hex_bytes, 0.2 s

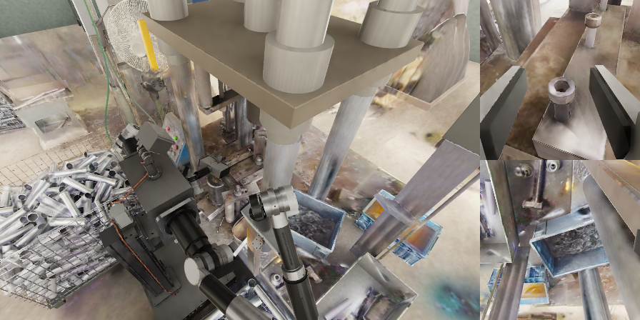R 97 691 311, 22 96 18, -62 -1 79, 82. L -76 990 929, 53 38 76, 82 1 -57, 33. Camera 1238, 0 73 69, 100 0 0

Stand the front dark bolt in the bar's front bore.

8008008008008008000109AC7E96FD800800800977
